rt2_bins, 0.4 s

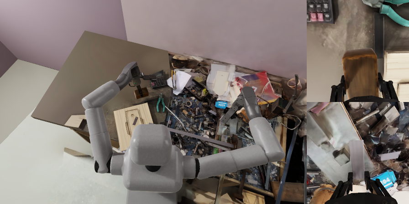R 378 -489 82, 0 -1 -100, 66 75 0, 22. L 539 115 81, 5 -13 -99, -94 -35 -1, 56. Camera -120 -5 1155, 48 2 -88, 5 -100 0

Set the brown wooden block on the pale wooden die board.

0 126 135 136 132 122 121 255 117 125 128 128 128 91 199
